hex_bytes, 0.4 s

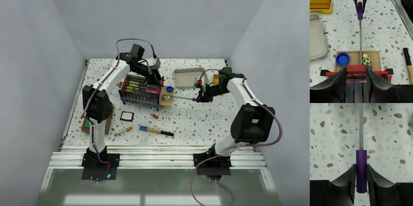R 255 727 432, -69 71 15, 21 0 98, 18. L 33 639 490, 91 35 -21, -22 0 -98, 30. Camera 860, 0 87 49, 100 0 0

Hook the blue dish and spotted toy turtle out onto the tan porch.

80E7F37F07F58057EDFFF6DD7F38758028127F7FFF
